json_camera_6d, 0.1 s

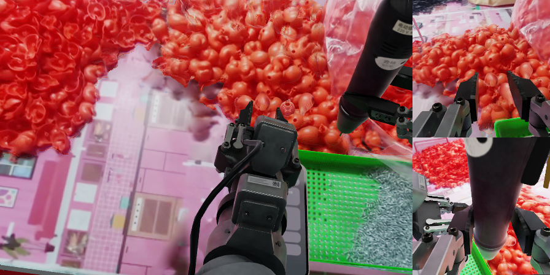R 162 -54 600, -79 -29 54, 55 -73 40, 38. L 70 -32 710, 14 -61 78, 97 22 0, 30. Camera 704, 10 -42 -90
{"right": {"position": [0.162, -0.054, 0.600], "rotation": [-0.275, -0.611, -0.742, 0.546, -0.735, 0.402], "gripper": 0.038}, "left": {"position": [0.070, -0.032, 0.710], "rotation": [0.173, -0.764, -0.622, 0.975, 0.224, -0.003], "gripper": 0.030}}

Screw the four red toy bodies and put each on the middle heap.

{"right": {"position": [0.139, -0.075, 0.601], "rotation": [-0.248, -0.597, -0.763, 0.541, -0.739, 0.402], "gripper": 0.000}, "left": {"position": [0.021, -0.029, 0.690], "rotation": [0.163, -0.737, -0.656, 0.978, 0.210, 0.007], "gripper": 0.031}}
